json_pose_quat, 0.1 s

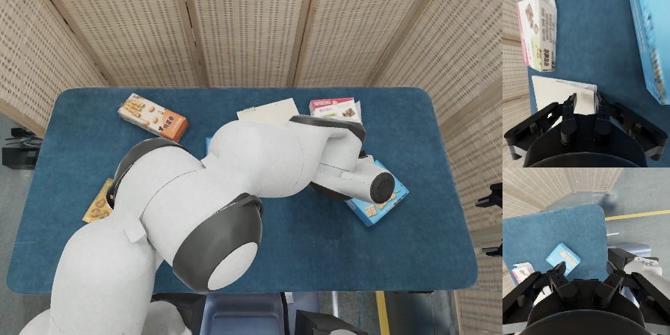R 329 -424 318, -1 1 -100, -100 0 1, 85. L 530 -146 31, 45 24 -86, -77 -38 -51, 40. Camera 178 33 873, 35 4 -94, 14 -99 1
{"right": {"position": [0.329, -0.424, 0.318], "rotation": [0.002, -0.708, 0.706, 0.006], "gripper": 0.085}, "left": {"position": [0.530, -0.146, 0.031], "rotation": [0.230, -0.820, 0.506, -0.133], "gripper": 0.040}}

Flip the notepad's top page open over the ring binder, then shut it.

{"right": {"rotation": [0.002, -0.708, 0.707, 0.006]}, "left": {"position": [0.541, -0.148, 0.035], "rotation": [0.219, -0.818, 0.514, -0.136]}}
